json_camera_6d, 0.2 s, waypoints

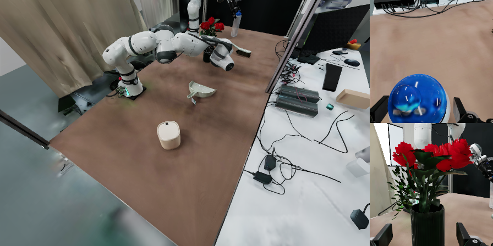R 261 -673 1277, -19 -78 60, 98 -16 9, 88. L 624 -1237 1718, 51 83 23, -72 56 -41, 88. Camera 830, -3 -61 -79
{"right": {"position": [0.261, -0.673, 1.277], "rotation": [-0.026, -0.605, -0.795, 0.982, -0.165, 0.093], "gripper": 0.088}, "left": {"position": [0.624, -1.237, 1.718], "rotation": [0.469, -0.038, -0.882, -0.723, 0.557, -0.409], "gripper": 0.088}}

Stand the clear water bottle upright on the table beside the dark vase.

{"right": {"position": [0.261, -0.673, 1.277], "rotation": [-0.026, -0.605, -0.796, 0.982, -0.164, 0.092], "gripper": 0.088}, "left": {"position": [0.625, -1.235, 1.721], "rotation": [0.464, -0.028, -0.886, -0.728, 0.558, -0.399], "gripper": 0.088}}
